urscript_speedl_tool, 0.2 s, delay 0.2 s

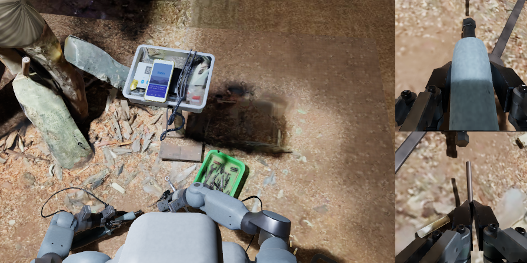R -207 1514 340, -65 76 8, -39 -42 82, 5. L -338 1525 277, 76 62 20, 44 -26 -86, 38. Camera 1545, -1 91 42, 100 1 0

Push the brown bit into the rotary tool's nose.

speedl(in_tool([0.017, 0.000, 0.017, 0.00, 0.00, 0.00]), a=5) # right
rq_move(255) # right
speedl(in_tool([0.000, 0.000, 0.000, 0.00, 0.00, 0.00]), a=5) # left
rq_move(205) # left
